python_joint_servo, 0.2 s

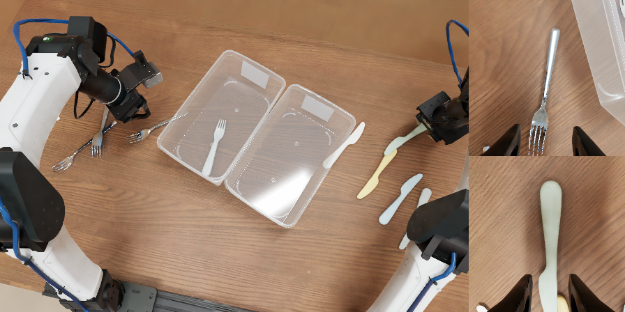R joints -14 147 143 -75 2 32, 522 -394 75, 17 -8 -98, -71 -70 -7, 27. L joints 11 114 97 -65 18 49, 414 279 112, 16 -28 -95, -64 -76 12, 38. Camera 148 2 748, 29 6 -95, 20 -98 0
right.servo_j([-0.239, 2.563, 2.499, -1.307, 0.032, 0.555])
right.gripper.move(0.027)
left.servo_j([0.197, 1.997, 1.689, -1.126, 0.309, 0.850])
left.gripper.move(0.038)

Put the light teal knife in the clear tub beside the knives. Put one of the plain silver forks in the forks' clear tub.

right.servo_j([-0.243, 2.589, 2.536, -1.320, 0.002, 0.539])
right.gripper.move(0.028)
left.servo_j([0.236, 1.969, 1.586, -1.037, 0.388, 0.978])
left.gripper.move(0.040)
